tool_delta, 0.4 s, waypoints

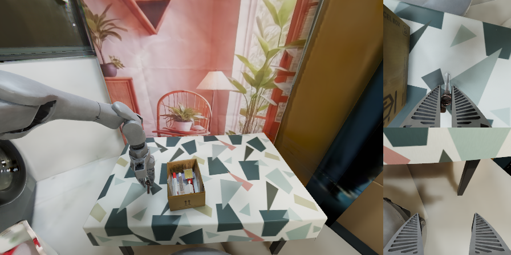R 385 843 197, 1 86 51, 100 -1 -1, 119. L -221 632 490, 0 100 0, -97 0 -25, 23. Base. Camera 661, -1 53 85, 100 1 0

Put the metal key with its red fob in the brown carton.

R500500500500500500500 L501500503500500500501 B500500500
